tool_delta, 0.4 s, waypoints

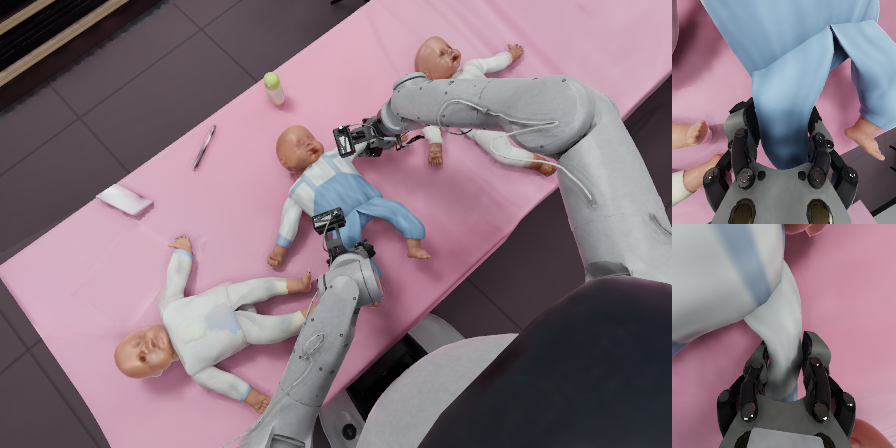R 64 883 442, -42 91 3, -27 -15 95, 42. L 38 854 159, 5 89 45, 93 -20 30, 63. Camera 924, 0 97 25, 100 0 0

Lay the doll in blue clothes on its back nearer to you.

R499497504501500500458 L498501502500500502460
